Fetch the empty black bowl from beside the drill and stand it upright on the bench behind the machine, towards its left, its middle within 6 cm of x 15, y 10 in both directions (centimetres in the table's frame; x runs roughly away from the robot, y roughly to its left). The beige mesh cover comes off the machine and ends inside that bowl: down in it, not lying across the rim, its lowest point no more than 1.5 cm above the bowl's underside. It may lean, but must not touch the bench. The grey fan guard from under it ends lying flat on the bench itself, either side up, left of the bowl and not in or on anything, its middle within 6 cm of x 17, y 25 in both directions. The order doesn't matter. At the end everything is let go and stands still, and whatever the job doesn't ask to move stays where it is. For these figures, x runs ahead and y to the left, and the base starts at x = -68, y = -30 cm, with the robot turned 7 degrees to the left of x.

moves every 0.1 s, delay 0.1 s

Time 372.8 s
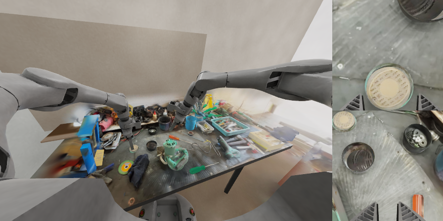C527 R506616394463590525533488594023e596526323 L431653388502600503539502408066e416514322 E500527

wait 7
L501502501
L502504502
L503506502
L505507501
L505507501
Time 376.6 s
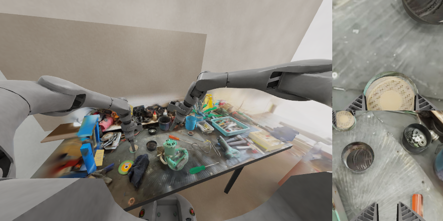C527 R506616394463590525533488594023e596526323 L432660389502600503539502408059e420520324 E500527

L500500501500500500495
L500500501500500500507
L498500499
L496499498
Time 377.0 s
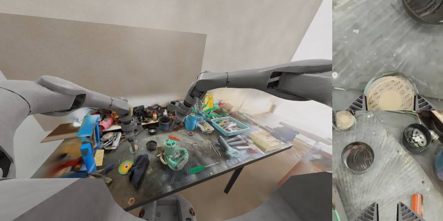C527 R506616394463590525533488594023e596526323 L432660389502600503539502408058e419519323 E500527

L491499496
L487499495
L486500495
L487501496
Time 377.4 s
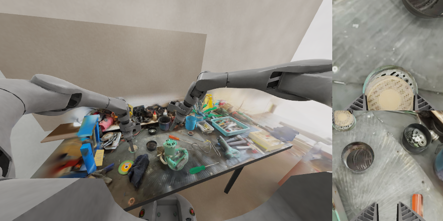C527 R506616394463590525533488594023e596526323 L429659388503600503539502408057e417519322 E500527

L490501497500499501507
L492501497
L492500497
L491500497
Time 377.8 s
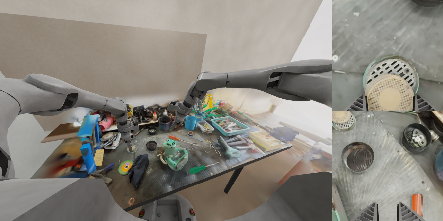C527 R506616394463590525533488594023e596526323 L426659387502600503540502408057e415518321 E500527

L492500498
L496500499
hold
hold
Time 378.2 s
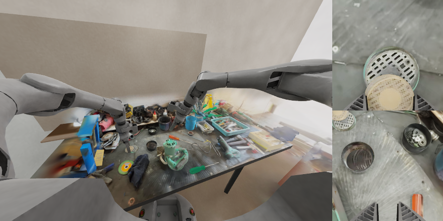C527 R506616394463590525533488594023e596526323 L424659386502600503540502408057e414518321 E500527

hold
L500500500500501500514
L500500500500501500513
L501500500500500500508
hold
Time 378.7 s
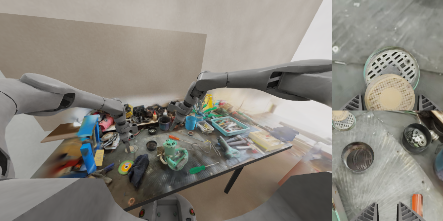C527 R506616394463590525533488594023e596526323 L424660386502600503539502408068e414518321 E500527

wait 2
L500501500
L500503500
L501505500
L501508500
L501506500500500500495
L501503500500500499495
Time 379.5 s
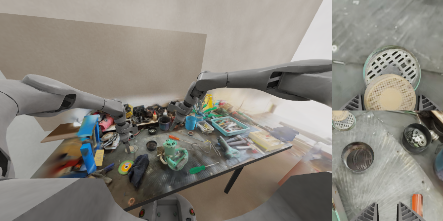C527 R506616394463590525533488594023e596526323 L424661386501600503540503408067e414519321 E500527

L501501500500500499492
L501501500500500500492
L501501499500500500492
L501501499500500500492
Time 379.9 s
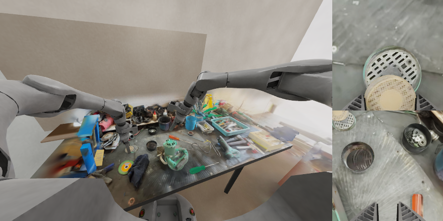C527 R506616394463590525533488594023e596526323 L424661386501600504539503408061e414519321 E500527

L501501499499500500495
L501501499499500500506
L501490499
L501479498
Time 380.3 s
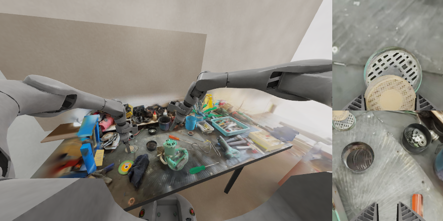C527 R506616394463590525533488594023e596526323 L424660386501600503539502408061e413518320 E500527

L504469502502494496500
L508465504504488493500
L509469504506485492500
L509476503506484491500
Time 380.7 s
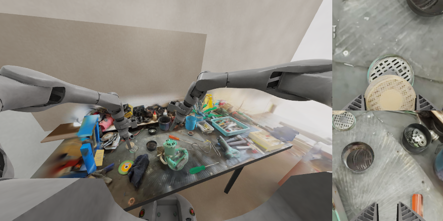C527 R506616394463590525533488594023e596526323 L428648387508599509551503414061e407512315 E500527

L511483500506484491500
L513486498506483492500
L516491493506484493500
L517497489507484494500e471515473
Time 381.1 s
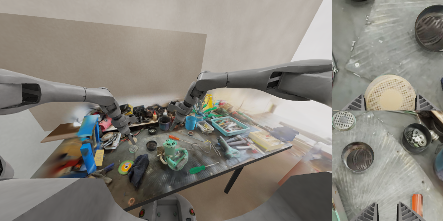C527 R506616394463590525533488594023e596526323 L434641388516596522570505428061e396512306 E500527

L519502485507484494500e472519473
L519508479506484494500
L522507482507484494500
L524503486508484494500
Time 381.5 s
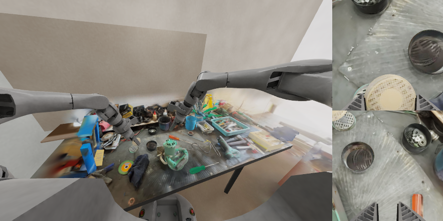C527 R506616394463590525533488594023e596526323 L443641384517591538584506447061e388517297 E500527

L514503490504491496500
L513503491504492496500
L514501493505490496500
L517503490504490496500
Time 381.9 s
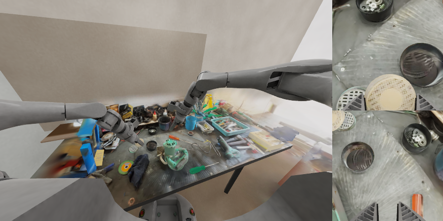C527 R506616394463590525533488594023e596526323 L449640381515587547592506460061e384520292 E500527

L510503494502494498500
L508503494502496498500
L508502494502495498500
L508503494502495498500
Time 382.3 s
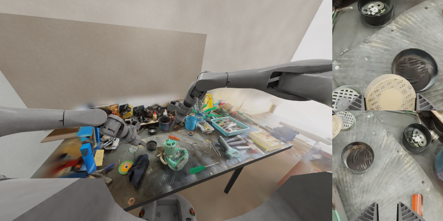C527 R506616394463590525533488594023e596526323 L453640380513584552595505468061e384523291 E500527

L507502495502496498500
L507502495501496498500
L506502496501496498500
L507503495502496498500
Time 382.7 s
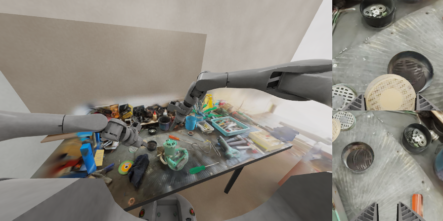C527 R506616394463590525533488594023e596526323 L455640379512582555596504473061e383525291 E500527

L505503495501497499500
L502502497
L501502499
L501502499
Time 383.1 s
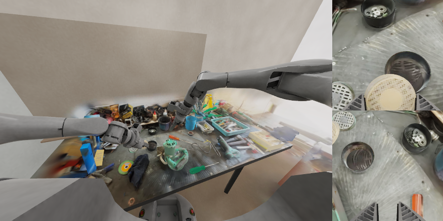C527 R506616394463590525532488594023e596526323 L456641378511582557597503476061e384526291 E500527

L501502499
L501501499
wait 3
L506502507503500498500
L513502515507500497500
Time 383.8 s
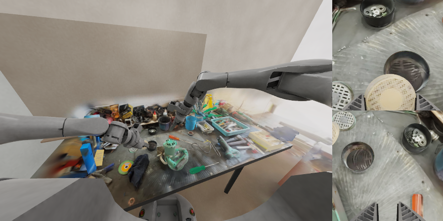C527 R506616394463590525532488594023e596526323 L457641379512581558597503476061e384527292 E500527

L520504521511500497500
L522505522512500497500
L517506515508500497500
L513510511506500498500
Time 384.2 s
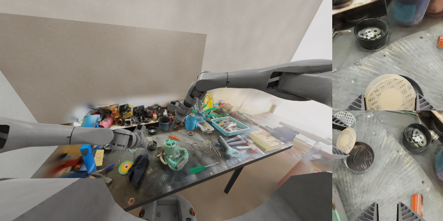C527 R506616394463590525532488594023e596526323 L464641387515571569597503477061e387533296 E500527

L511511511505500499500
L510513508504500499500
L507509507503500499500
L503510502
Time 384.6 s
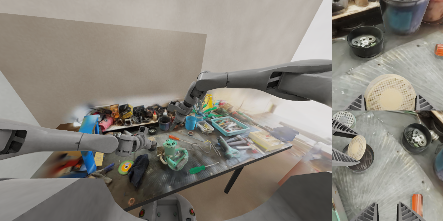C527 R506616394463590525532488594023e596526323 L468645392515566574597503477061e390538300 E500527

L501509501
L500509500
L501507500
L501507500
